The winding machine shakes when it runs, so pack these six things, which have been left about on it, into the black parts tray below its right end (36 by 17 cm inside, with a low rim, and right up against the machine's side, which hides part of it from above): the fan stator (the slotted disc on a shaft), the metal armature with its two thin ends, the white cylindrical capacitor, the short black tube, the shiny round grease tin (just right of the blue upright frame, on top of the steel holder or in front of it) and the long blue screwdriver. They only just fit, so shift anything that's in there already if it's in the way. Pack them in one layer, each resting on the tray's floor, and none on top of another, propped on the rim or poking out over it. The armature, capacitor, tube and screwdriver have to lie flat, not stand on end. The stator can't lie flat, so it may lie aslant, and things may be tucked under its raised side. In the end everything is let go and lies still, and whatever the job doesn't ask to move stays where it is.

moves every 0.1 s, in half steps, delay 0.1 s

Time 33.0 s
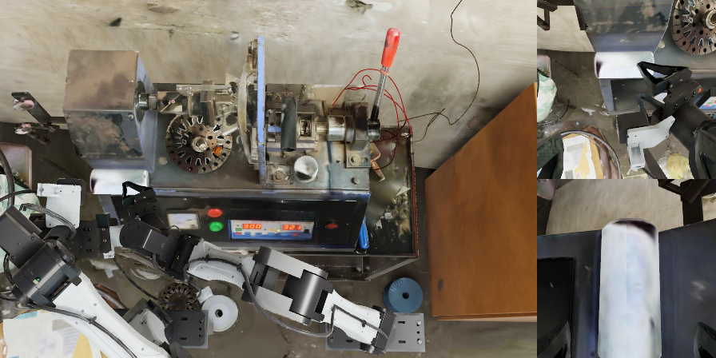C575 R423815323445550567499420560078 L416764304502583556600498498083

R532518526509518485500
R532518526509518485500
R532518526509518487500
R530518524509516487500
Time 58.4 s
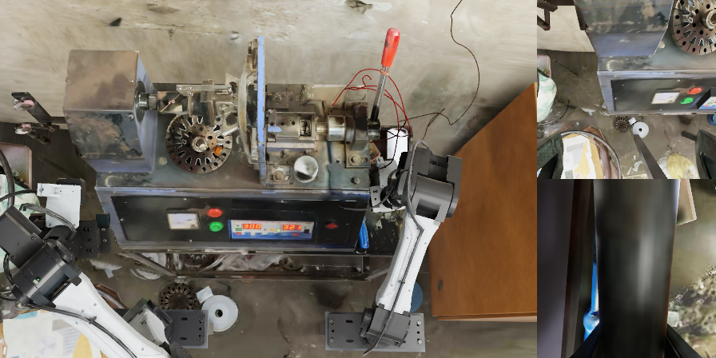C575 R572895338484598512598514517033 L416764304502583556600498498083

R499540516500502494490
R501544516502502494490
R505544514502502494490
R505542512
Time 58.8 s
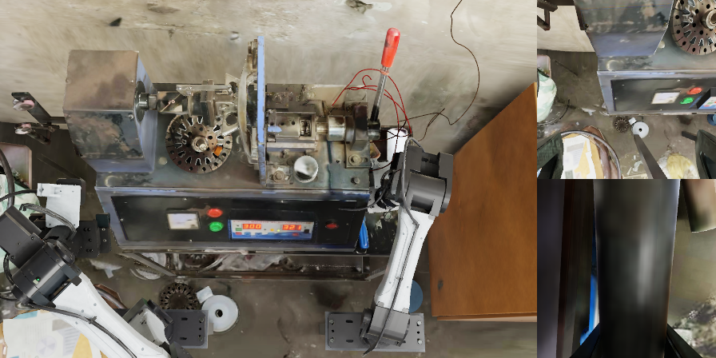C575 R570902338485598510598513516034 L416764304502583556600498498083

R507536512
R507530514
R509522515504500496490
R507516516
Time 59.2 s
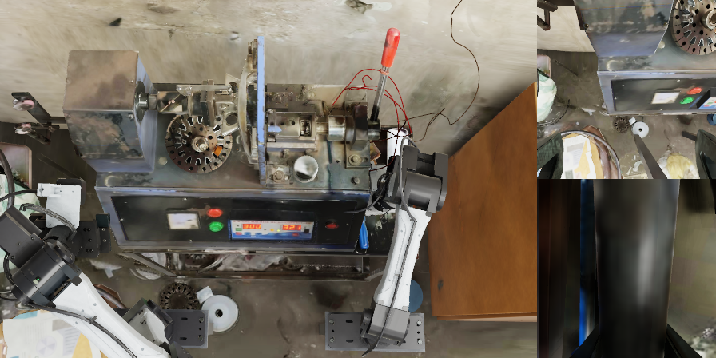C575 R570908338486599509598512516034 L416764304502583556600498498083

R507510514
R507506510
R506502506502500498514
R504502506502500500513
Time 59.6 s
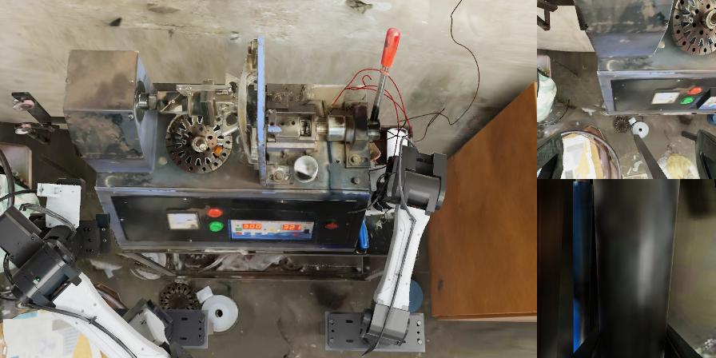C575 R570910338486599510598512516034 L416764304502583556600498498083

R504502506502500500512
R504502506
R511478511502500498500
R519454517504500498500
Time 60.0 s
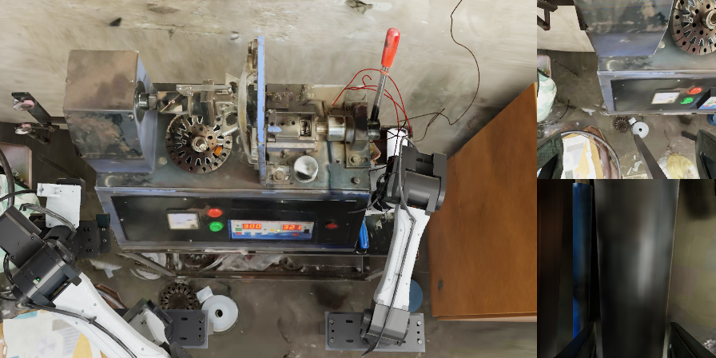C575 R570910339486599510598512516045 L416764304502583556600498498083

R519442517
R522434523506498498500
R518426523508498499500
R517420511506498504500
